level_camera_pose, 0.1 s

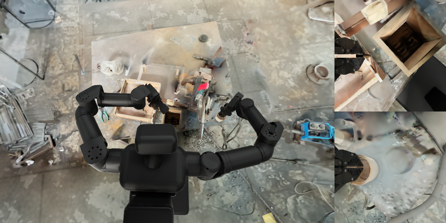R 439 1188 349, 0 100 0, 75 0 -66, 3. L -63 1081 377, 4 100 -1, -75 2 -66, 9. Camera 1254, 1 95 30, 100 -1 0
R610797337500600500575500434003 L484770344504600499425502434009

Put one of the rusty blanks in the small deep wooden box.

R610798337500600500575500434000 L492770340505600498423503436000
